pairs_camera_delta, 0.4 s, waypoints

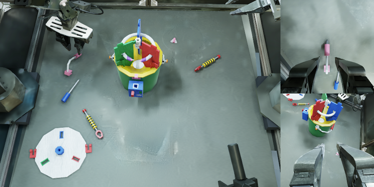R 240 -224 694, -84 29 45, -26 -96 14, 22. L -232 -154 942, -1 49 87, 93 32 -17, 35. Camera 836, -1 -44 -90

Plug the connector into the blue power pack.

R: position x=+0 y=+0 z=+0 grip=+1 | L: position x=-1 y=+15 z=+28 rotation rx=+0.0 ry=+0.0 rz=+0.1 grip=+1
